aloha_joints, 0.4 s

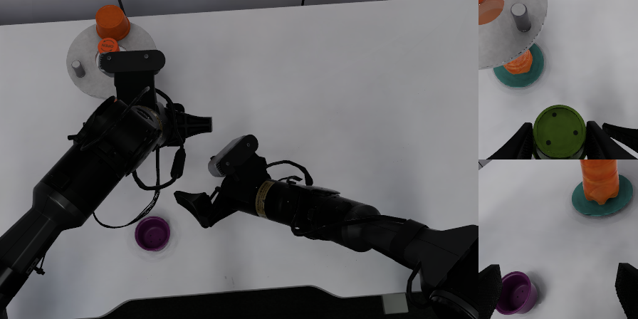R joints 41 106 -51 -42 -22 50, 324 39 133, 45 73 -52, 70 -65 -30, 84. L joints -39 97 -90 18 63 -41, 371 89 251, 48 -6 -88, -6 -100 4, 38. Camera 31 2 947, 37 -3 -93, -8 -100 0
[-0.685, 1.691, -1.576, 0.317, 1.091, -0.718, 0.38, 0.710, 1.855, -0.886, -0.727, -0.383, 0.864, 0.85]

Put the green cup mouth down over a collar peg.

[-0.683, 1.858, -1.846, 0.749, 1.183, -1.087, 0.26, 1.053, 2.045, -1.346, -0.380, 0.451, 0.666, 0.91]
